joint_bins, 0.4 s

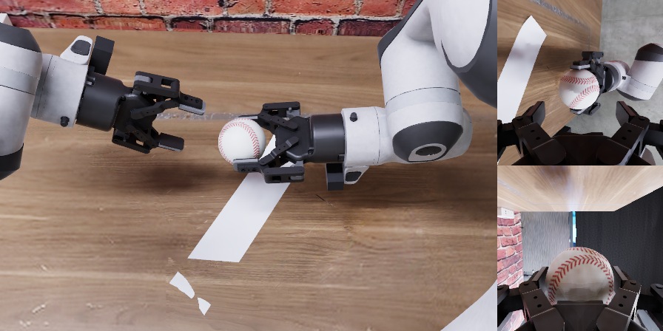R joints 8 14 -9 -147 89 93 -25, 392 -12 184, 1 99 -10, -100 1 0, 71. L joints 6 -6 -3 -151 -73 109 6, 391 63 226, 0 -91 -42, 2 -42 91, 85. Camera -72 -20 799, 57 0 -82, -1 -100 0

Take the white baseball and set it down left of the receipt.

129 130 130 128 132 126 126 95 127 132 128 129 125 125 133 255
